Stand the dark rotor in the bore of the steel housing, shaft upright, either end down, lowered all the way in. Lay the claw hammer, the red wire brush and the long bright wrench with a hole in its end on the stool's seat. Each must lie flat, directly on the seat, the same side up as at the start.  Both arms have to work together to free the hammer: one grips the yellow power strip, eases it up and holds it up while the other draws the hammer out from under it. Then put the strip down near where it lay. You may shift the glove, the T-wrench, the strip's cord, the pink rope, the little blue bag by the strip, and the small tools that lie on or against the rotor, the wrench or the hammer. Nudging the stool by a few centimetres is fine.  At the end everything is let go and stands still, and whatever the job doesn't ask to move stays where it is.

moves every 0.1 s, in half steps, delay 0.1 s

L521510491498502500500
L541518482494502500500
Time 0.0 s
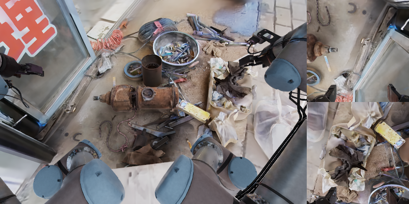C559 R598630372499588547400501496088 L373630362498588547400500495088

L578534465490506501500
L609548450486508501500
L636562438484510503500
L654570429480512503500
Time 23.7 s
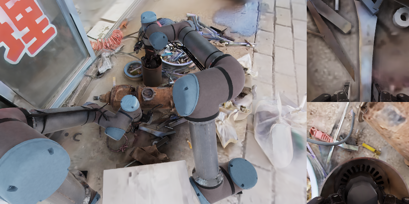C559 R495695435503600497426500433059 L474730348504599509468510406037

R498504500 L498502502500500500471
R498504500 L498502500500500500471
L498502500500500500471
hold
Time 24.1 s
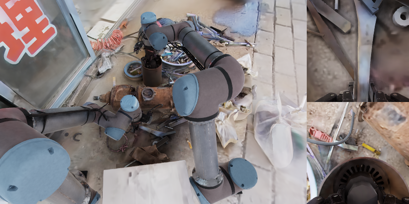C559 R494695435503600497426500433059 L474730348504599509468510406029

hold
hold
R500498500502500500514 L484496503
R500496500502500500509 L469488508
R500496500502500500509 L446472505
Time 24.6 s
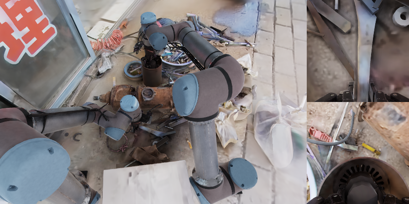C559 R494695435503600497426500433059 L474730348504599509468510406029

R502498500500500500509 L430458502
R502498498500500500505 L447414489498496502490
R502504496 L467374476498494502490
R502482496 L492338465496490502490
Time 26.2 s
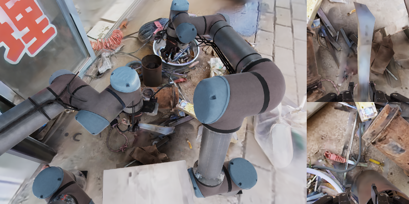C559 R522677428489599500418491444039 L481664320500600504484504401029

R624600463507526524487 L590470303506480500490
R588626471505522520495 L582476298506480498490
R557640477505520518500 L576480294506482498490
R535630484503516514500 L562482289506482498490
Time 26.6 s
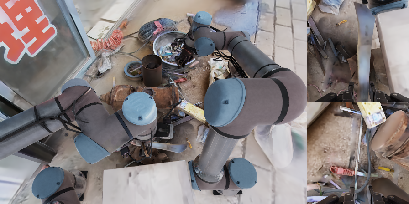C559 R538687424480598504413484453025 L491660297500600506492506400029

R519614489501512512500 L549484286504484498490
R510582493502508508500 L527486283504484500490
R506554496500504504500 L509486282504484500490
R502530498 L485488283504486500490
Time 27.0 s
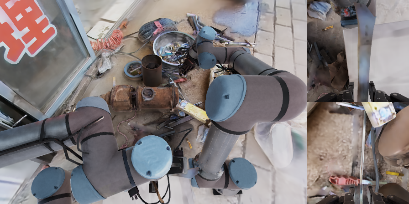C559 R541701422475597506412480457025 L498658272500600508499508400029

R502516500 L467488284504486500490
R500510502 L454496293504488498490
R500506502 L448502301504490498490
R500504502 L449530341502492498490
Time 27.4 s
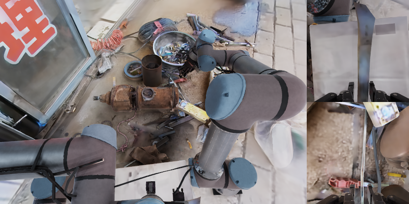C559 R541703422475596507412480458025 L495657246499600509505509401029

L455556379502494500490
L465572422
L475580454
L483572477
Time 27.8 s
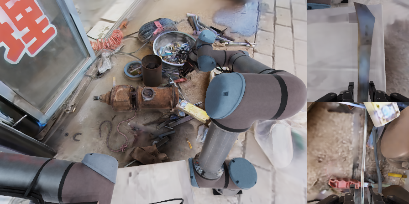C559 R541704422474596506412479458025 L490662230499599510508510401029

L491560489
L494542496
L498526498
L500514498
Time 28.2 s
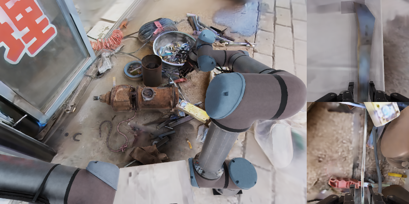C559 R541704422474596506412479458025 L488670228499599510508510401029

L500508498
hold
hold
hold
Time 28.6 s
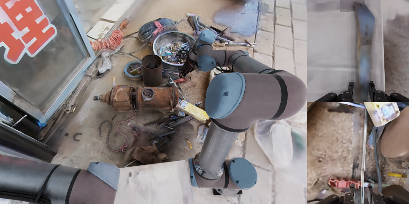C559 R541704422474596506412479458025 L488671227499599510508510401029

hold
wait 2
R496518500490498503500 L500498500500500500519
R490538501482496505500 L500498500500500500519
R482568503469494508500 L500498500500500500519
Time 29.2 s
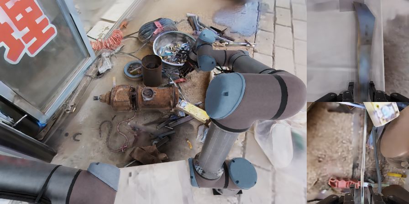C559 R541704422474596505412478458025 L488671227499599510508511401029

R476592503459492512500 L500498500500500500519
R470604498465494510500 L500498500500500500519
R466610494471494508500 L500498500500500500506
R469600490482496505500 L500474502
